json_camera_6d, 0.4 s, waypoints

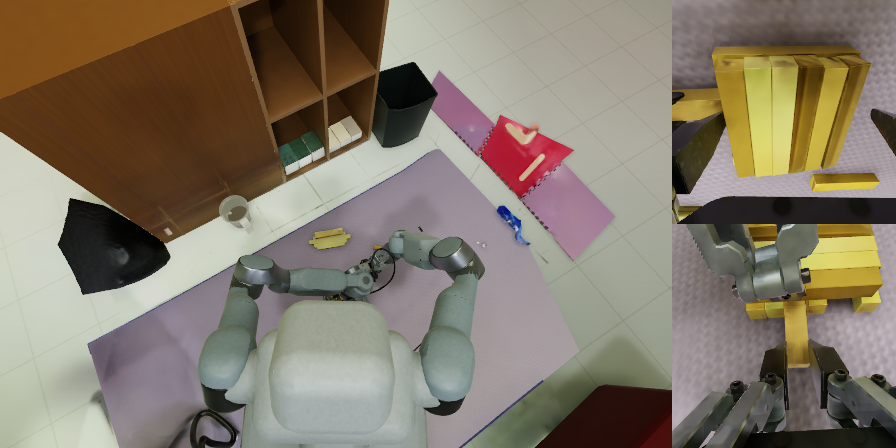R 73 237 1499, -56 56 61, -48 -82 31, 16. L -2 273 1471, -26 26 93, -82 44 -35, 101. Camera 1505, -1 -35 -94
{"right": {"position": [0.073, 0.237, 1.499], "rotation": [-0.674, 0.126, -0.728, -0.485, -0.819, 0.307], "gripper": 0.016}, "left": {"position": [-0.002, 0.273, 1.471], "rotation": [0.502, 0.859, -0.099, -0.825, 0.442, -0.353], "gripper": 0.101}}

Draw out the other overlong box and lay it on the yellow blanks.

{"right": {"position": [0.125, 0.213, 1.509], "rotation": [-0.678, 0.122, -0.725, -0.479, -0.821, 0.309], "gripper": 0.013}, "left": {"position": [-0.002, 0.273, 1.471], "rotation": [0.502, 0.859, -0.099, -0.824, 0.441, -0.355], "gripper": 0.101}}
